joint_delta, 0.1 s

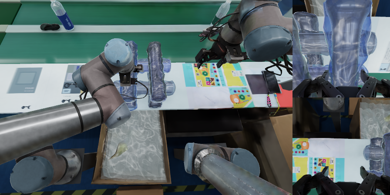R joints 81 -102 112 -99 -90 -8, 412 -315 257, 0 0 -100, 0 100 0, 87. L joints 30 -86 118 -133 -71 -57, 450 57 167, 39 0 -92, 0 100 0, 88. Camera 76 -8 743, 36 -4 -93, -3 -100 3

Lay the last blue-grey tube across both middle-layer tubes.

R500500500500500500501 L500483477538500500499
